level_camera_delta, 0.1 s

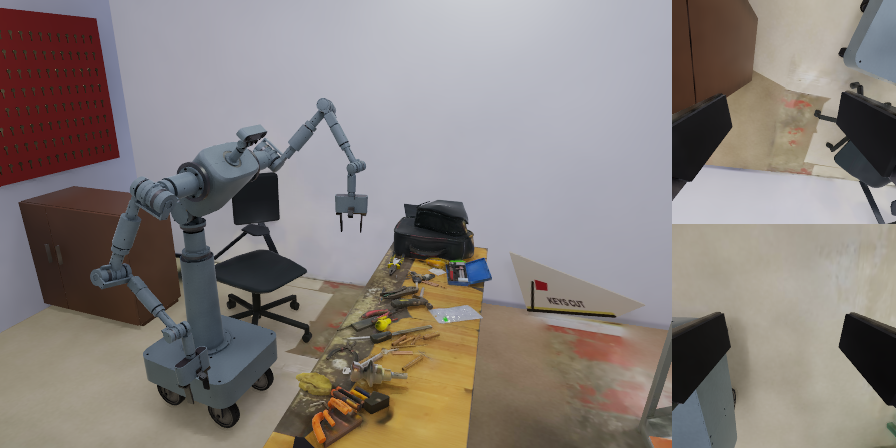R -568 1282 1471, 9 99 -7, -42 -2 -91, 88. L 76 773 2048, 1 100 0, -99 1 12, 88. Base. Camera 867, 0 34 94, 100 0 0

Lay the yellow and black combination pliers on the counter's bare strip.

R500500500 L500500500500500500499 B510500495
